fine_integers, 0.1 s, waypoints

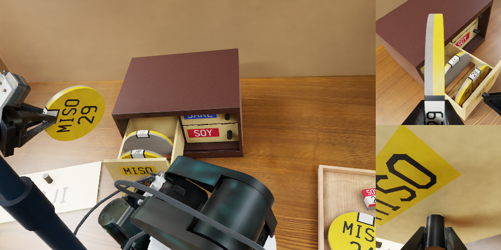R 253 82 92, 88 37 -30, 6 -71 -70, 13. L 252 206 319, 71 -50 -50, -64 -76 -14, 12. Camera -116 -201 700, 66 24 -71, 18 -97 -16
25333,8208,9159,-20504,4495,-12546,1297,25198,20632,31928,23525,-9697,14322,1175

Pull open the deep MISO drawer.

24353,7968,9159,-20551,4481,-12369,0,25232,20603,31923,23553,-9680,14316,0
